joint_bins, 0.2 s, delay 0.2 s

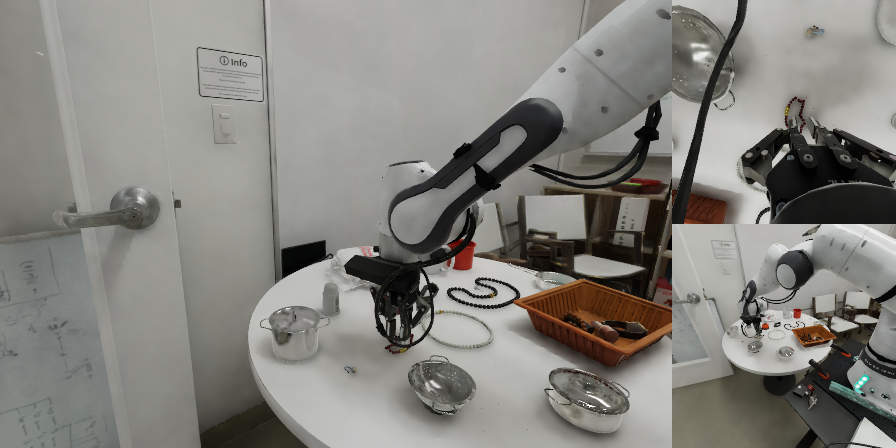R joints 21 67 -19 -73 25 135 89, 717 86 20, -2 1 -100, 100 -8 -2, 21. Camera 430 639 403, 61 -75 -25, -78 -63 1

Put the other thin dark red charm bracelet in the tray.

128 128 128 128 128 128 128 0
